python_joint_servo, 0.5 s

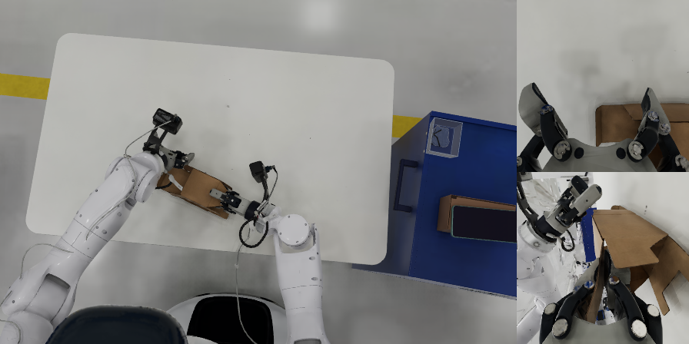R joints -72 -86 83 -72 -7 -7 57, 433 -22 80, 42 87 -24, -11 -22 -97, 4. L joints 40 -75 -44 -68 54 8 -51, 562 90 61, 51 -24 -83, -42 -91 0, 116. Camera 267 -142 1330, 18 0 -98, 2 -100 0
right.servo_j([-1.255, -1.498, 1.456, -1.256, -0.127, -0.122, 0.991])
right.gripper.move(0.004)
left.servo_j([0.700, -1.302, -0.759, -1.180, 0.945, 0.136, -0.895])
left.gripper.move(0.116)

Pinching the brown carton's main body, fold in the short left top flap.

right.gripper.move(0.001)
left.servo_j([0.841, -1.184, -0.765, -1.439, 0.956, 0.222, -0.940])
